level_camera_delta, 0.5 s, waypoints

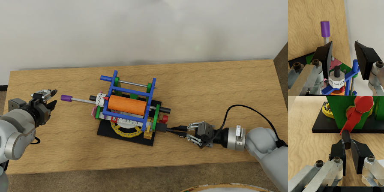R 107 969 299, -94 26 20, 21 -1 98, 14. L -276 789 352, 14 72 69, 14 -70 70, 36. Camera 1214, 0 91 41, 100 0 0

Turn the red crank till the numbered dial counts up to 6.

R498493491500499501486 L500500500501500501500
